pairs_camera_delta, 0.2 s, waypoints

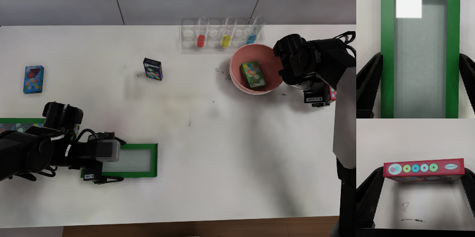R 411 -87 644, 78 8 62, -6 100 -5, 86. L -149 107 595, 63 24 74, 1 95 -32, 86. Camera 622, 0 -31 -95

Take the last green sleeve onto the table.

R: position x=+0 y=+0 z=+0 grip=-5 | L: position x=-1 y=+0 z=+3 rotation rx=-0.1 ry=-0.6 rz=+0.1 grip=+12
